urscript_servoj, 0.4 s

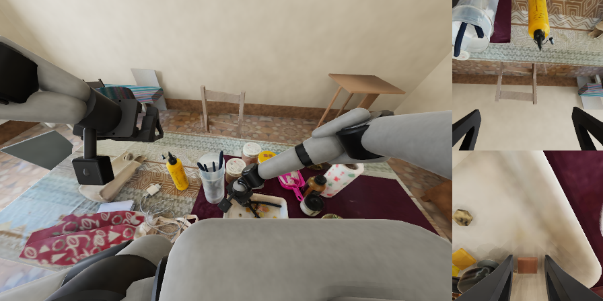R joints -63 12 -109 -87 -5 27 -40, 357 4 16, 1 0 -100, 68 74 1, 30. L joints 59 89 124 -126 35 -71 -99, 314 254 443, 55 -5 -84, 5 100 -3, 89. Torso joints 710. Base. Camera 63 59 649, 69 0 -72, 1 -100 0
servoj([-1.0982, 0.2103, -1.8981, -1.5135, -0.0842, 0.4767, -0.6976]) # right
rq_move(171) # right
servoj([1.0384, 1.5597, 2.1686, -2.1959, 0.6037, -1.2430, -1.7300]) # left
rq_move(2) # left
set_torso([0.710])
set_base([0.000, 0.000, 0.0000])

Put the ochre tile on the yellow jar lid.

servoj([-1.1000, 0.2094, -1.8981, -1.5116, -0.0850, 0.4700, -0.7047]) # right
rq_move(202) # right
set_base([0.000, 0.000, -0.0004])
